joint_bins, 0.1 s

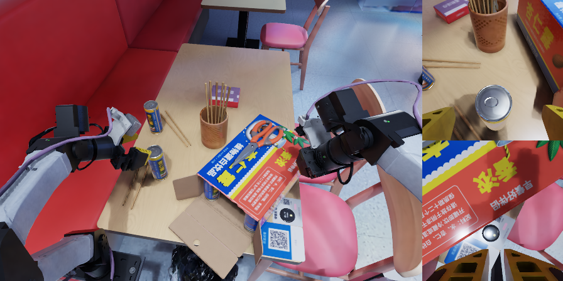R joints 27 75 73 -65 0 0, 259 -179 220, 35 18 -92, 45 -89 0, 12. L joints 15 58 40 -31 45 40, 277 263 192, 63 -56 -54, -67 -74 -1, 73. Camera -122 -4 725, 64 11 -76, 16 -99 0

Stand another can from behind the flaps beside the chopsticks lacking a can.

128 128 128 128 128 128 31 128 129 130 126 128 128 199
